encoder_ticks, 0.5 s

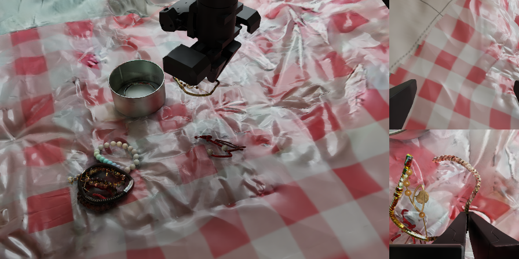R joints 2 129 114 -74 0 -11, 442 -291 70, 1 1 -100, 23 -97 0, 1. L joints -1 70 75 -44 -1 -1, 353 309 293, 78 1 -63, 1 -100 0, 86. Camera 125 16 465, 48 -41 -78, -64 -76 0
2076,3520,3344,1210,2044,1924,1,2039,2840,2900,1545,2036,2042,86

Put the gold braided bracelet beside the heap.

2042,3507,3318,1214,2042,1923,0,2039,2840,2900,1545,2036,2042,86
